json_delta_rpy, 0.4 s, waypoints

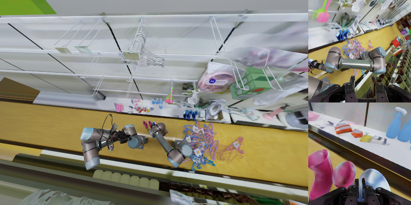R 313 162 173, 67 41 -61, 57 -82 7, 8. L 53 253 1131, 0 -71 -71, -51 -61 61, 36. Camera 81 2 1898, 37 10 -92, 11 -99 -6

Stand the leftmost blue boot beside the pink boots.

{"right": {"position": {"x": -1.0, "y": 1.3, "z": -1.0}, "grip": 0.05}, "left": {"position": {"x": 0.1, "y": -0.1, "z": 0.1}}}
